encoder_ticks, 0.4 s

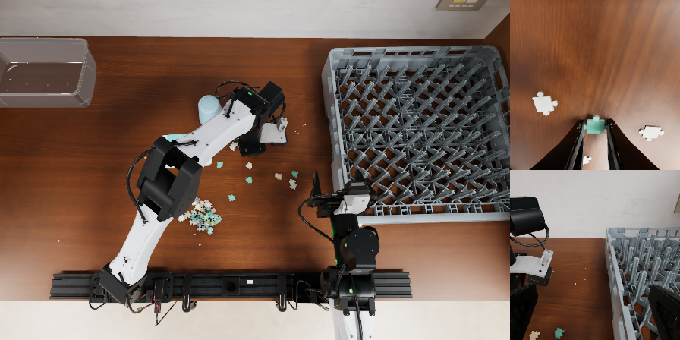R joints -1 1 1 -5 -4 1, 246 -240 176, 99 5 -9, 5 -100 -2, 94. L joints -38 141 119 -68 -1 41, 377 -40 16, 0 2 -100, -98 -19 -1, 20. Camera 32 -45 885, 30 -1 -95, 0 -100 1
2041,2059,2055,1992,2006,2054,94,1614,3657,3398,1276,2032,2515,20

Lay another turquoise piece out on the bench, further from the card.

2041,2059,2055,1992,2006,2054,94,1614,3644,3428,1258,2034,2511,35
